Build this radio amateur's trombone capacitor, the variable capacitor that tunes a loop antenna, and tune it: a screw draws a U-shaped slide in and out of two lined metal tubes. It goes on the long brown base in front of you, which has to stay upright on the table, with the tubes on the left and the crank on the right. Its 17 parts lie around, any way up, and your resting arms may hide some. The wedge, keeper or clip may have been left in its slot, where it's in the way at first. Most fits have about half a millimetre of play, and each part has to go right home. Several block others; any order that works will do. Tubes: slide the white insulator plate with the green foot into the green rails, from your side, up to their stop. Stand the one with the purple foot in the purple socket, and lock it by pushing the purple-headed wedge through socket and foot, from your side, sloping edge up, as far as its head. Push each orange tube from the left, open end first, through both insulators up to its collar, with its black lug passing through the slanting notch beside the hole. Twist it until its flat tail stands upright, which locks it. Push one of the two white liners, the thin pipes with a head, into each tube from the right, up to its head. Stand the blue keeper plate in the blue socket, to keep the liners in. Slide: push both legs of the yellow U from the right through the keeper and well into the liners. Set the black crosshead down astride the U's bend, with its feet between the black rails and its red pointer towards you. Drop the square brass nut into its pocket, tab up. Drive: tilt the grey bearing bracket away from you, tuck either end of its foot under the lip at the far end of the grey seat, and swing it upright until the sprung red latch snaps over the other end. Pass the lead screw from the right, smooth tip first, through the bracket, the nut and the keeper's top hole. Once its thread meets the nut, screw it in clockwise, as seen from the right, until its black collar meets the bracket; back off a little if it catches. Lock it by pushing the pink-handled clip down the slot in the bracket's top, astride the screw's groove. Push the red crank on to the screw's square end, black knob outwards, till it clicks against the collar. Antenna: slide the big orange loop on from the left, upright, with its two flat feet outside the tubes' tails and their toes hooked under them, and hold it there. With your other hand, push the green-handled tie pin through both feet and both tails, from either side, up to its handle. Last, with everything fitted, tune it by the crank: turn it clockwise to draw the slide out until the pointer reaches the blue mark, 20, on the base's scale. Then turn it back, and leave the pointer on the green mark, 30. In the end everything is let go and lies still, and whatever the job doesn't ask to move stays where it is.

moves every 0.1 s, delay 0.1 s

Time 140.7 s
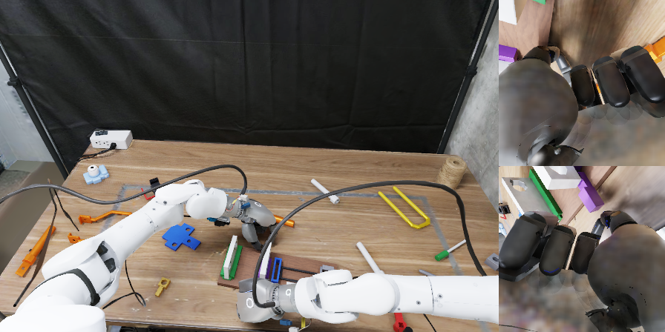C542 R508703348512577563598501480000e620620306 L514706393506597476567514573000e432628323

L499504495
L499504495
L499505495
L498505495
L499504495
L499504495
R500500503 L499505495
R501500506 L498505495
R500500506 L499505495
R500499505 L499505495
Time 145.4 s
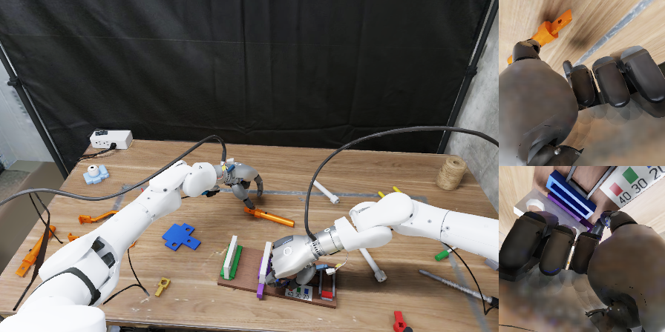C542 R523699359495598519597509479000e620608315 L506691426521598494532499595043e432628324

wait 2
R500507500 L502512501500502499500
R500512499 L504522501499503499500
R500512498 L503522500
R499509498 L503516501
R499507499 L503513501500501500500
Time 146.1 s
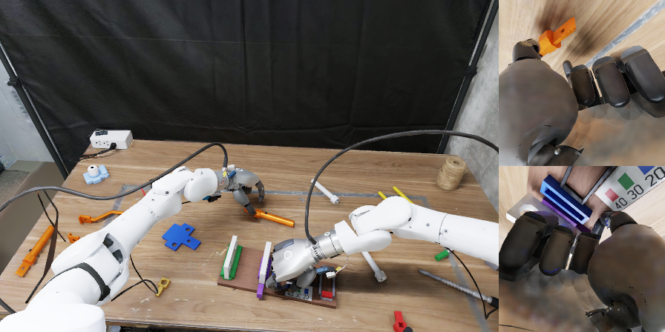C542 R524702358495598519597508479000e619609315 L508697426521597492535500594043e436627326

R499507500 L502514499
R499506499 L501511499
R499505499 L501508500
R499504499 L501508500
R500504499 L501508499
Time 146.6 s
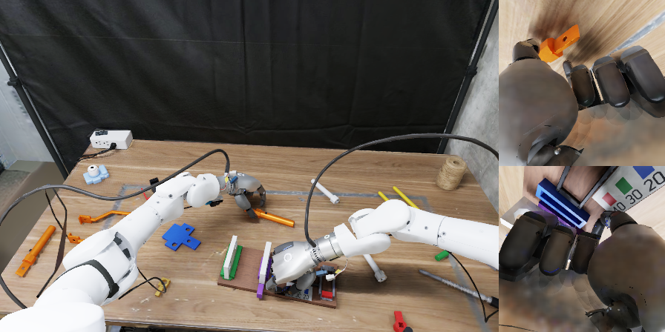C542 R524704358495598519597509479000e619610315 L509703426521597492536500593043e440627327

R500504499 L501506499
R501506498500500499500 L501504499500500500486
R503508497 L500502500500500500486
R502507497 L500501500500500500478
R502507497 L499501500500501500485
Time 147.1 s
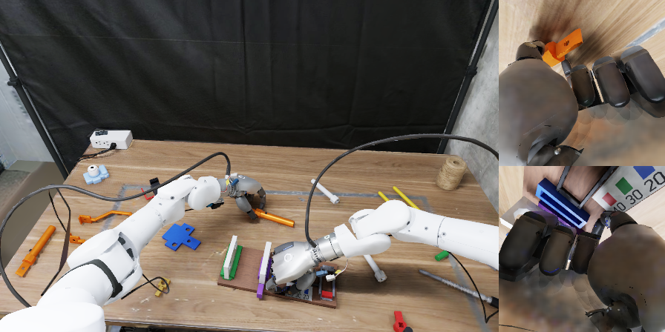C542 R524704358495598519597509479000e619610315 L509705426521597492535500593026e441627328

R502507497 L500501500500501500493
R502507497 L499500500500500500493
R502507497 L499500500500500500494
R502507497 L499501499500500500478
R502507497
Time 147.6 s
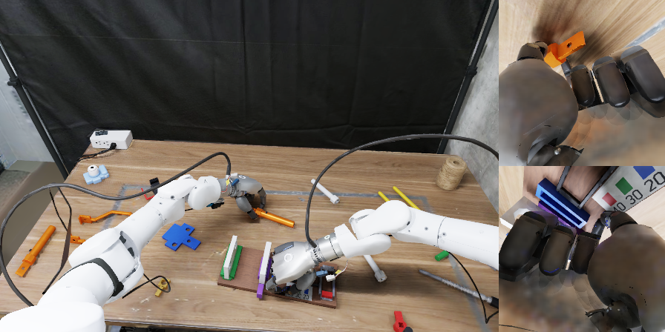C542 R524704358495598519597509479000e619610315 L509705426521597492536500593025e441627328

R502507497
R502507497
R502507497
R502507497
R502507497
R502507497
R502507497
R502507497
R502507497
R502507497
R502507497
R502507497 L500486500
R502507497 L500472500
R502507497 L497459499499499500490
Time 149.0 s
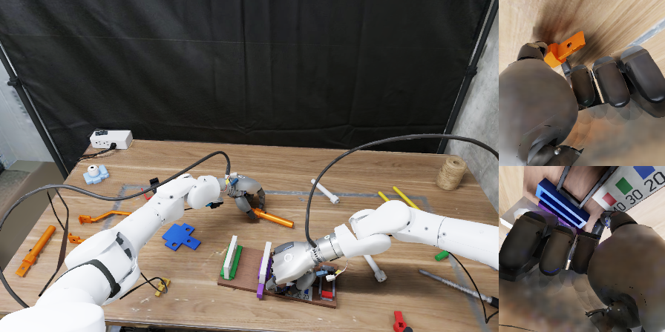C542 R524704358495598519597509479000e619610315 L508701425520597491536501593025e438627327

R502507497 L493455497498499500490
R502507497 L486453492495499501490
R502507497 L480451489493498502490
R502507497 L472455486490497503490
R502507497 L466460482488496503490
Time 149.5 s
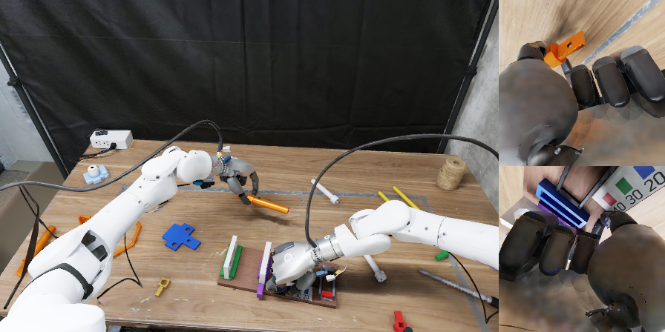C542 R524704358495598519597509479000e619610315 L500681420517596479532515593025e427624324

R502507497 L465472483488496504490
R502507497 L468480485489497504490
R502507497 L476487489491498503490
R502507497 L475491489491497502490
R502507497 L472493486490496503490
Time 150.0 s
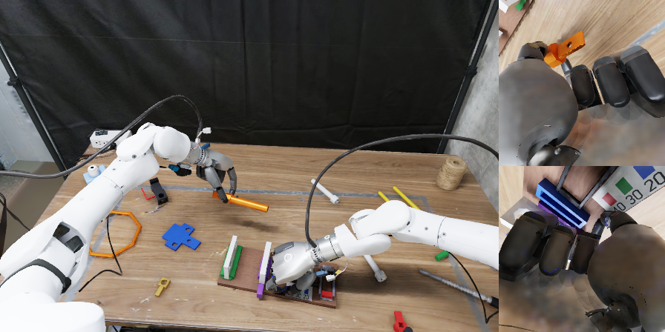C542 R524704358495598519597509479000e619610315 L486673412513591461526534590025e420619323

R502507497 L469495485489496504490
R502507497 L470497485489497503490
R502507497 L470500485489497503490
R502507497 L475502489491497503490
R502507497 L479508490492497502490e494488502
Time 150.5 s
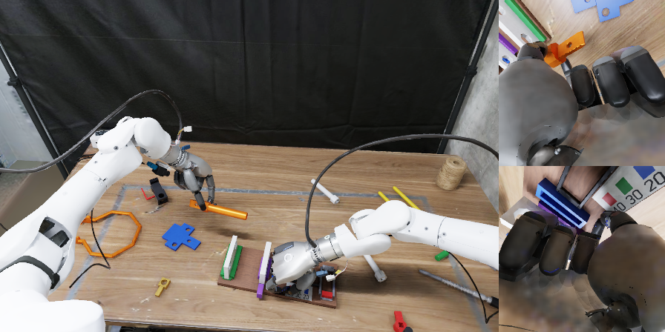C542 R524704358495598519597509479000e619610315 L469674403509582444518554582025e416615323

R502507497 L478515488491497502490e495489502
R502507497 L471520487490497504490
R502507497 L478521489492498503490
R502507497 L487521493494498502490
R502507497 L493520494495499501490
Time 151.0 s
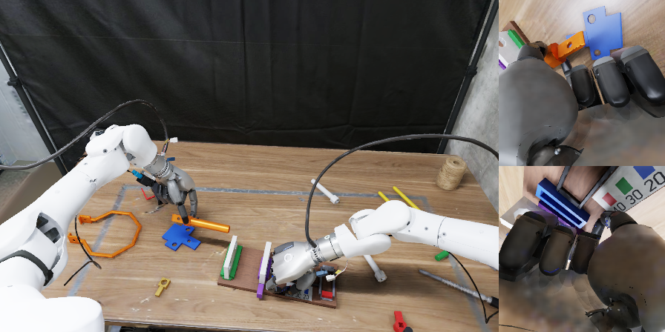C542 R524704358495598519597509479000e619610315 L459683397509574433511566574025e415613323

R502507497 L494517495496499501490e502496504
R502507497 L499513497e500495503
R502507497 L500510499
R502507497 L502507500
R502507497 L503506499499500500490
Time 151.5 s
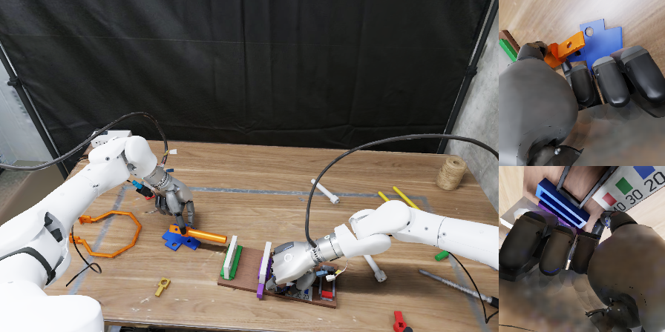C542 R524704358495598519597509479000e619610315 L458690396509571430510569572025e417613324

R502507497 L504507498
R502507497 L505507498
R502507497 L505507499
R502507497 L504506499e501495504
R502507497 L503503500e501494504
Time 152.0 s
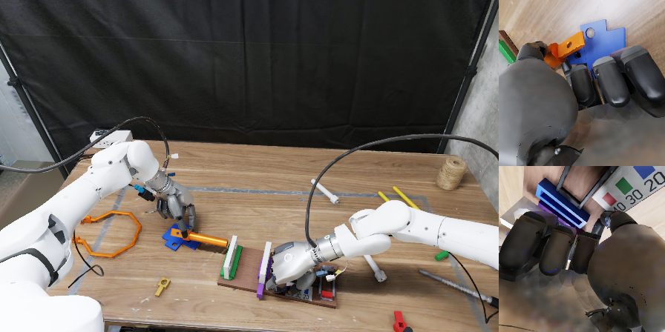C542 R524704358495598519597509479000e619610315 L460694394509570430510570571025e417613324

R502507497
R502507497 L500497503
R502507497 L501498502
R502507497 L500498501
R502507497 L501498501
R502507497 L501499502
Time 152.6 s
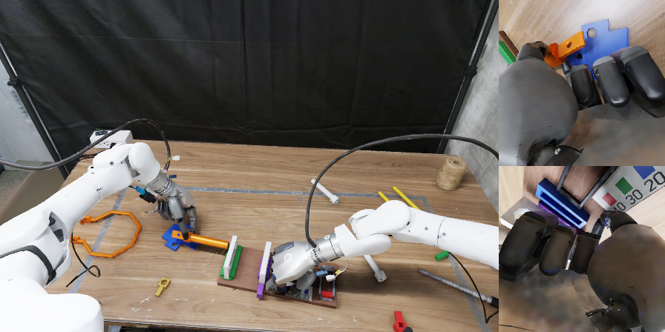C542 R524704358495598519597509479000e619610315 L459694394509570429510570571025e417613325

R502507497 L501499502
R502507497 L501499502
R502507497 L502498501
R502507497 L503498501
R502507497 L502498502
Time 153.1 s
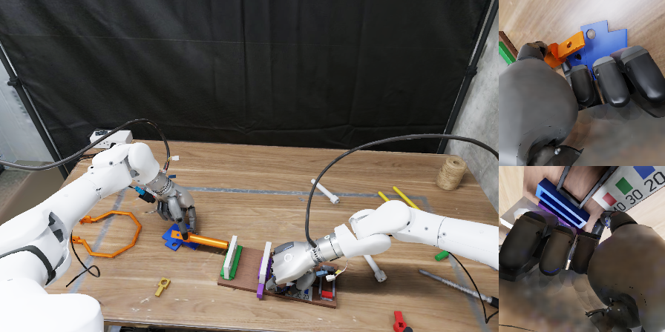C542 R524704358495598519597509479000e619610315 L459694394509570429510570571025e417612325

R502507497 L501499502
R502507497 L501499502
R502507497 L502498501
R502507497 L503498501
R502507497 L502498502
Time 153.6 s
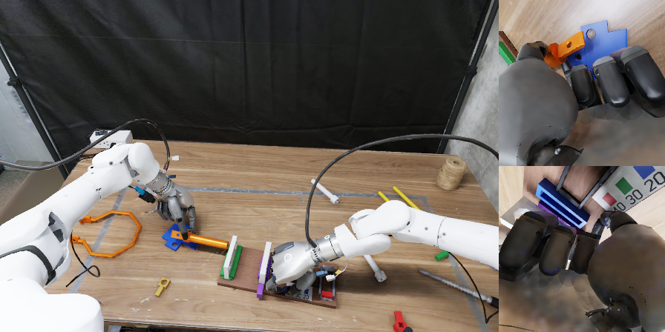C542 R524704358495598519597509479000e619610315 L459694394509570429510570571025e417612325

R502507497 L501499502
R502507497 L501499501
R502507497 L502498501
R502507497 L503498502
R502507497 L502499502
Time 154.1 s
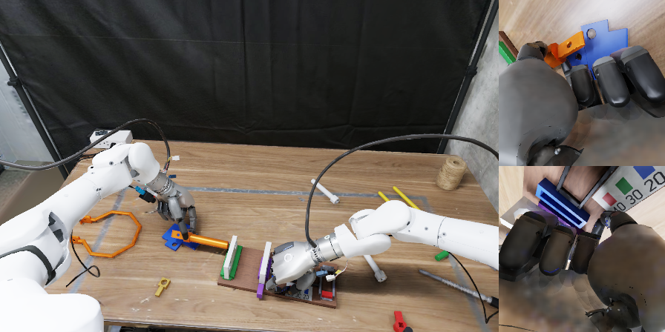C542 R524704358495598519597509479000e619610315 L459694394509570429510570571025e417613325

R502507497 L502499501
R502507497 L502498502
R502507497 L502498502
R502507497 L504499500499500499490
R502507497 L508499500
R502507497 L509498500499500499490
R502507497 L506498500
R502507497 L504498501
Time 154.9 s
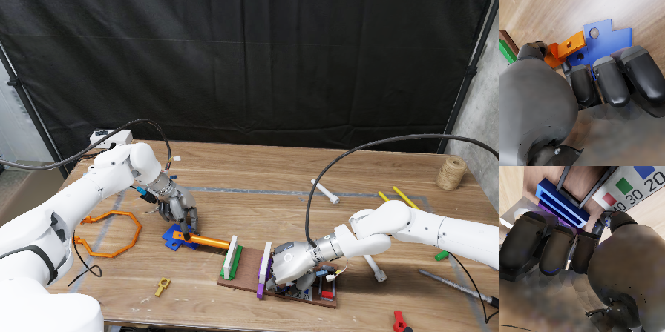C542 R524704358495598519597509479000e619610315 L460694394509569428510571570025e418613325

R502507497 L503498501
R502507497 L503498501
R502507497 L503498501
R502507497 L503498501
R502507497 L503498501
R502507497 L503498501
R502507497 L503498501
R502507497 L502499501
R502507497 L502499501
R502507497
R502507497
R502507497
R502507497
R502507497 L500500500
R502507497 L501500499
R502507497 L502500499
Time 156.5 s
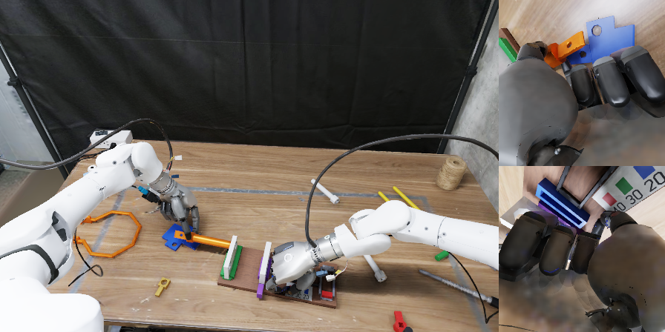C542 R524704358495598519597509479000e619610315 L461694394509569428510571570025e418613325

R502507497 L503501499
R502507497 L502501499
R502507497 L503501498
R502507497 L504502498e499495502
R502507497 L504502499e499495502
